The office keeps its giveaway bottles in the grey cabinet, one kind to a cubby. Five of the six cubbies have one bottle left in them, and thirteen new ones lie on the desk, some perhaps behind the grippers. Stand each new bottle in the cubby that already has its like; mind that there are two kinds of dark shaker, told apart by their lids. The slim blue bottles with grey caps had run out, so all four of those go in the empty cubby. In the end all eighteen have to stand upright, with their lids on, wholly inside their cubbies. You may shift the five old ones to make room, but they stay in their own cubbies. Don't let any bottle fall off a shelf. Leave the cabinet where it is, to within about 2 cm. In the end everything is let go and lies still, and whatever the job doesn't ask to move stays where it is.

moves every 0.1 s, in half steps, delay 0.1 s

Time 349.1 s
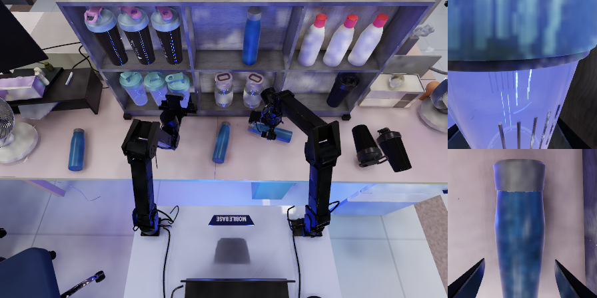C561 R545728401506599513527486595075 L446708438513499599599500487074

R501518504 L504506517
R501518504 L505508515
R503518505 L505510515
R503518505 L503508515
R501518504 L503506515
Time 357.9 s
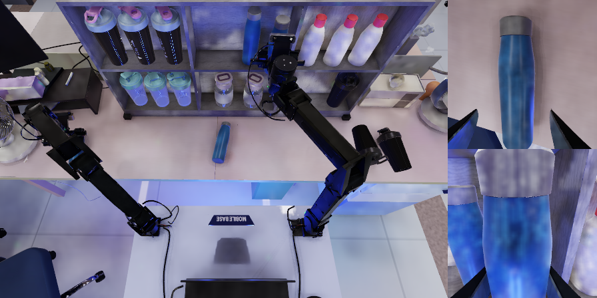C561 R536632427507500600600499493052 L332719379483598513597514521075

R496506552 L490540508
R496508536 L492528506
R498510528 L494526507
R498510528 L494526507
R499512529 L495530505
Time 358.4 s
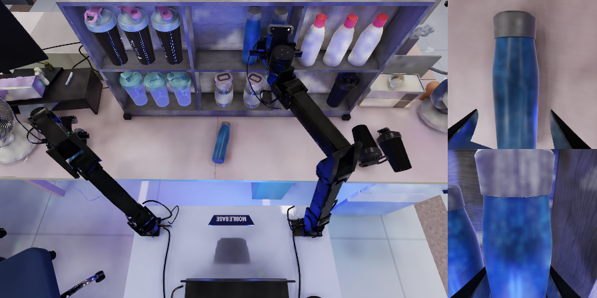C561 R536632437507500600600499493052 L331726380483598514597514521075

R498514518 L497520503
R497514514 L497514503
R497512514 L495514503
R498514516 L497518503
R498516516 L497520503
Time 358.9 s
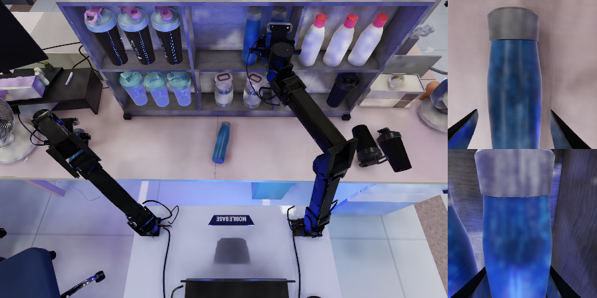C561 R536634440507501600600498493052 L330730381483597514597514521075

R499514514 L497518503
R499510512 L498516501
R498506508 L500510502
R497502503 L500506502
hold
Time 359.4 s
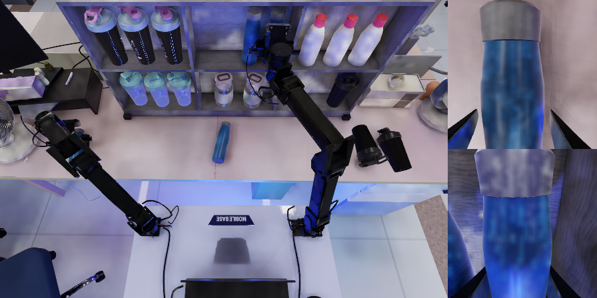C561 R536636443507502600600498493052 L329733381483598514597514521075

hold
R498502501
hold
hold
hold
hold
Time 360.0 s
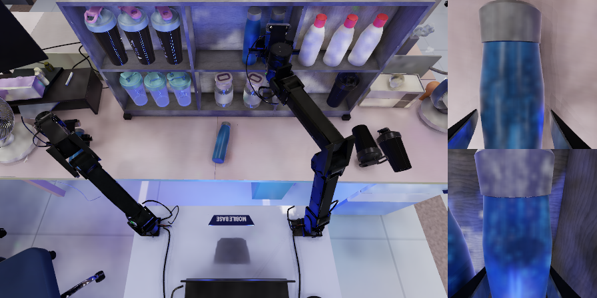C561 R536636443506501600600498494052 L329734381482597514597514522075

R502500500500500500514 L500500500500500500460
R502502500500500500511 L500500500500500500460
R502502500500500500509 L500500500500500500460
R500504500 L500500500500500500460
R500506500 L500500500500500500460
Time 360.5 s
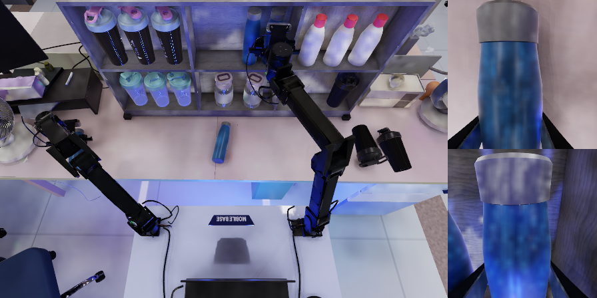C561 R536635443506500600600499494062 L329734381482597514597514522053

R500506500 L500500498500500500460
R498506475 L502474499
R496506448 L505448497
R497498432500502502500 L520426501506502501490
R501490433503506505500 L532416505514502503490
